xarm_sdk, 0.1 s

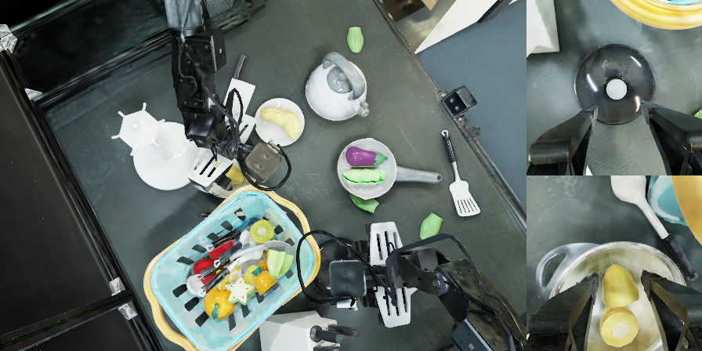R 144 -93 30, 1 40 -92, 88 43 19, 41. L 47 162 71, 31 -16 -94, -42 -91 1, 43. Camera 162 39 759, -9 -15 -99, -86 50 0
right.set_servo_cartesian([144.0, -93.5, 30.5, 168.1, -20.5, 120.1])
right.set_gripper_position(593)
left.set_servo_cartesian([46.6, 162.3, 70.8, 179.2, -20.3, -24.6])
left.set_gripper_position(615)

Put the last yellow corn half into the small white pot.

right.set_servo_cartesian([143.7, -94.6, 32.4, 168.1, -20.5, 120.1])
right.set_gripper_position(690)
left.set_servo_cartesian([50.6, 160.4, 55.0, 179.5, -20.2, -24.7])
left.set_gripper_position(608)
